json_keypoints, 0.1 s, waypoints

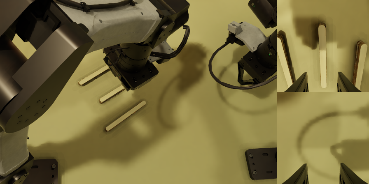R 195 -221 73, -1 -1 -100, 57 -82 0, 39. L 193 69 57, 1 -1 -100, -85 -53 0, 37. Camera -112 201 711, 38 -22 -90, -9 -98 20
{"right": {"points": [196.5, -219.8, 193.3, 178.4, -196.7, 73.3, 212.2, -244.8, 73.3]}, "left": {"points": [191.6, 69.7, 177.5, 168.6, 53.6, 57.4, 216.7, 83.4, 57.5]}}

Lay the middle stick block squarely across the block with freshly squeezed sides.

{"right": {"points": [196.3, -220.0, 193.6, 177.9, -196.4, 73.6, 212.4, -245.4, 73.6]}, "left": {"points": [184.0, 81.7, 147.6, 159.5, 67.3, 27.7, 206.6, 97.1, 27.5]}}
